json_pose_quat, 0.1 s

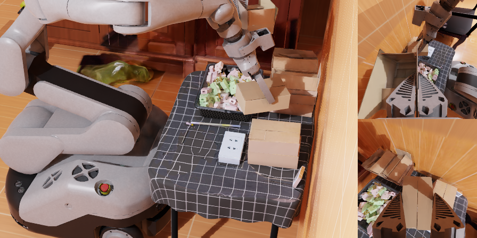R 621 2 188, 41 22 -88, 48 -88 0, 105. L 502 197 318, 31 -40 -86, -86 -50 -7, 5. Base. Camera 735 -1509 1262, -20 76 -63, 97 25 0
{"right": {"position": [0.621, 0.002, 0.188], "rotation": [0.058, -0.940, -0.242, -0.233], "gripper": 0.105}, "left": {"position": [0.502, 0.197, 0.318], "rotation": [0.097, 0.832, -0.490, 0.241], "gripper": 0.005}, "base": [0.000, 0.000, 0.000]}

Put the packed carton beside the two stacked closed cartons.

{"right": {"position": [0.630, 0.008, 0.183], "rotation": [0.050, -0.947, -0.215, -0.232], "gripper": 0.064}, "left": {"gripper": 0.003}}
